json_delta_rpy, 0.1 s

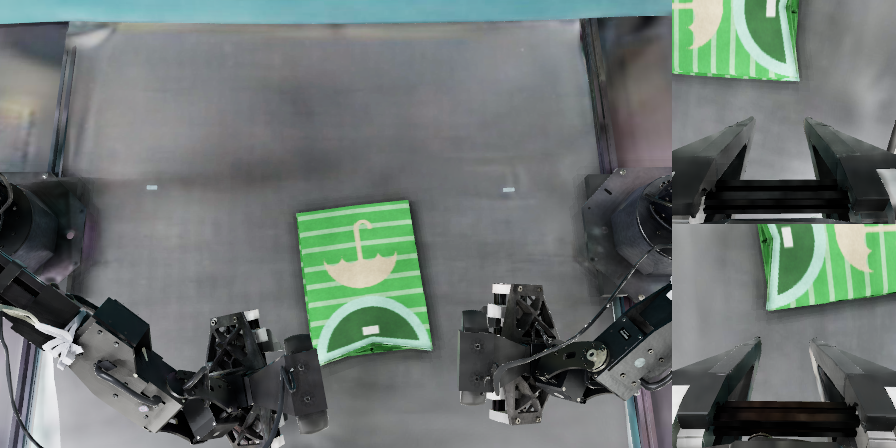R -168 -170 135, 20 43 -88, 98 -5 20, 35. L -195 67 136, 24 -39 -89, -96 -20 -18, 36. Camera -239 -3 902, 28 0 -96, -1 -100 0

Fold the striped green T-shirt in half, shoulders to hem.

{"right": {"rotation": {"roll": 0.1, "pitch": 0.1, "yaw": 0.1}, "grip": 0.55}, "left": {"grip": 0.55}}
